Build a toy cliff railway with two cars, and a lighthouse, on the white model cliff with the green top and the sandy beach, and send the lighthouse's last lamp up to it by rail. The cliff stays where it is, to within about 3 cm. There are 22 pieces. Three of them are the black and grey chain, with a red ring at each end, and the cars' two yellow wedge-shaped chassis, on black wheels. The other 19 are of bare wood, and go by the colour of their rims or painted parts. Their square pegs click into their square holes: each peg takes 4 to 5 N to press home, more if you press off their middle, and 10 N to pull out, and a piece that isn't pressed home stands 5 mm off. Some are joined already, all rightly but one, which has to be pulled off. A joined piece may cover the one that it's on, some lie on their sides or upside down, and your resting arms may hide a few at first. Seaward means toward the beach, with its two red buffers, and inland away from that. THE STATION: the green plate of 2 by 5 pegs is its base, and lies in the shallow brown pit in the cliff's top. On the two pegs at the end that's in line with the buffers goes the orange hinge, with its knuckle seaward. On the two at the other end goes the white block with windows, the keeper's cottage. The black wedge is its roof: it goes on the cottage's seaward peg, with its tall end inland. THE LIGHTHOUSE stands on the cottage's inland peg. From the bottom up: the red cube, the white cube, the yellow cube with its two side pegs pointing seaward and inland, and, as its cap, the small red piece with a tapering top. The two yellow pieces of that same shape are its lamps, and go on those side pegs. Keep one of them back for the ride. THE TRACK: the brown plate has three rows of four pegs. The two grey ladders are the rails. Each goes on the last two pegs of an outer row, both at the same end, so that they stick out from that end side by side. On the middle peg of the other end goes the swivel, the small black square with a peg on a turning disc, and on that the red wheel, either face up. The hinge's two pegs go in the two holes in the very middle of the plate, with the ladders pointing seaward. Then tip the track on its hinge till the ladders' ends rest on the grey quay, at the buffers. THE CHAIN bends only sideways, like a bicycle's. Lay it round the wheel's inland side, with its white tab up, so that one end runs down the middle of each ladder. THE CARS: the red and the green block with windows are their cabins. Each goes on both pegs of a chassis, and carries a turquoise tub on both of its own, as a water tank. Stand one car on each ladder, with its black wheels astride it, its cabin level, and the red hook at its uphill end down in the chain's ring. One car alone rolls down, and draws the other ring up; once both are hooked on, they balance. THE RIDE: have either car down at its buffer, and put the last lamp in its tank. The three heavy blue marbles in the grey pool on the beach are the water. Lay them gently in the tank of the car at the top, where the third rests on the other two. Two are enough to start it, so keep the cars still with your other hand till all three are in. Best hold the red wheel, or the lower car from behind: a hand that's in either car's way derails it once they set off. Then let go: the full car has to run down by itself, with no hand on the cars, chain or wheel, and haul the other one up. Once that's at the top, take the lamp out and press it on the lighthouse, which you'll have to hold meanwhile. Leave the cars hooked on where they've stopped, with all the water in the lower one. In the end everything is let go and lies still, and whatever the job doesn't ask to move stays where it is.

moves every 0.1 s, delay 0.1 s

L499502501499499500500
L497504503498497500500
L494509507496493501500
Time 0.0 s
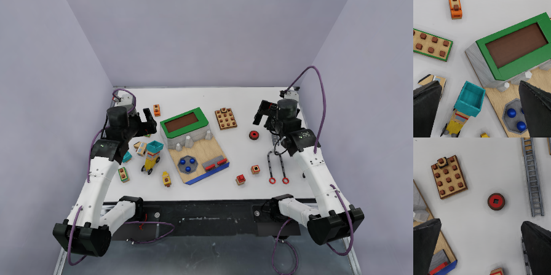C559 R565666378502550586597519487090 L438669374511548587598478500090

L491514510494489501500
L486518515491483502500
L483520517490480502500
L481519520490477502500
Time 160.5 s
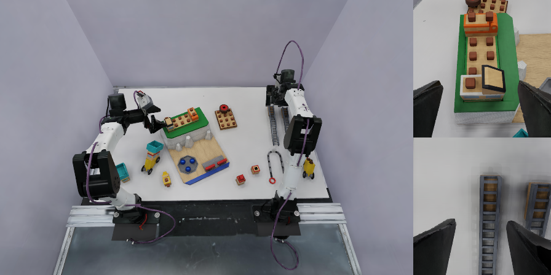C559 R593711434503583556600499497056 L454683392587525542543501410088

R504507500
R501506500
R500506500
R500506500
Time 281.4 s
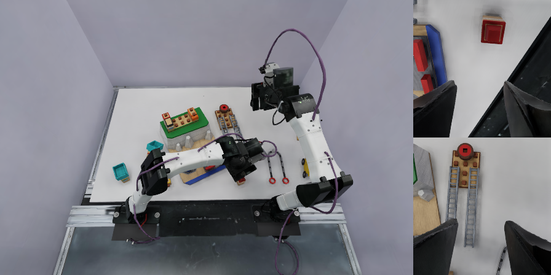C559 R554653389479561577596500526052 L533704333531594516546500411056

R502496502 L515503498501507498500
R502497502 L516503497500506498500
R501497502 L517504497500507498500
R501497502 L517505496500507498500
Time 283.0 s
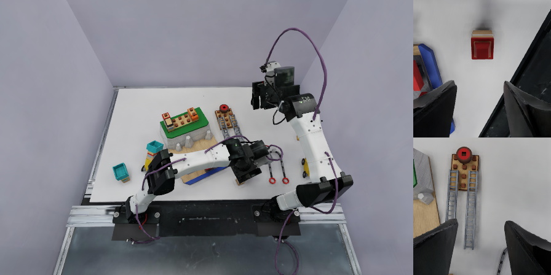C559 R554652390480559578597500525052 L539707332533594513538500407056

L503500499
L502500499
L502500499
L502500499
L502500499
L502500499
L502500499
L502500499
L502500499
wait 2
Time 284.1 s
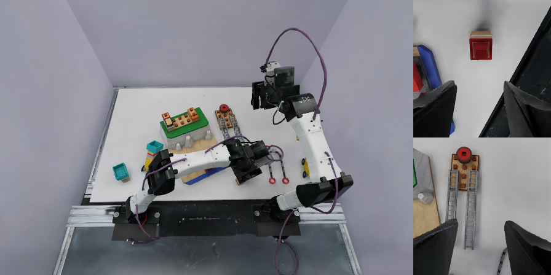C559 R554652390480559578597500525052 L539707332533593513537500407056

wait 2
L501503500
L502504501
L504510501
L506515501501500499500
L507521501
L506526501
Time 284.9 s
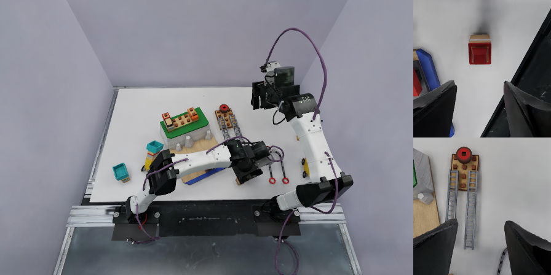C559 R554652390480559578597500525052 L541708332534593513536500407056

L503529501
L501529502
L499522501
L498518501
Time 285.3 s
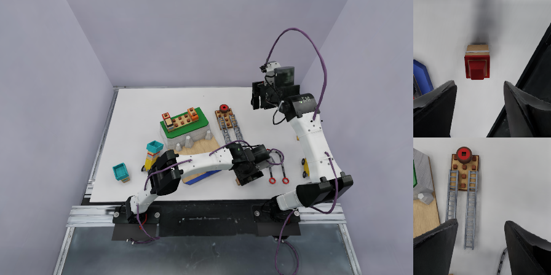C559 R554652390480559578597500525052 L542714332535593513536500407056

L498516501
L497517501
L496516500
L496516500
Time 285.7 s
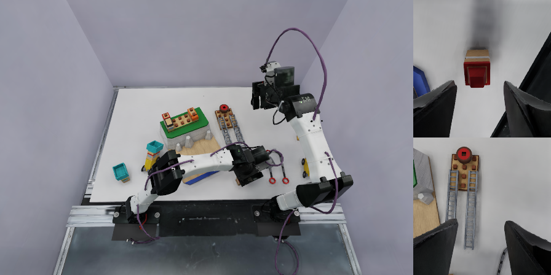C559 R554652390480559578597500525052 L543717332536592513536500407056

L496517500
L495517500
L495516500
L494515500
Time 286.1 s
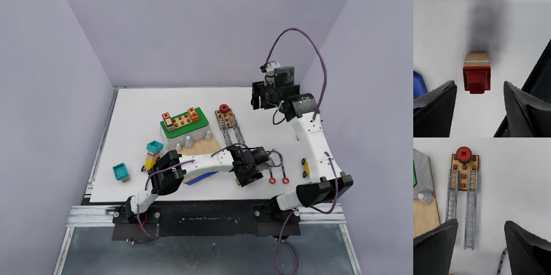C559 R554652390480560578597500525052 L544719332536592513536500407056

L495512500
L494511500
L494510500
L494510499
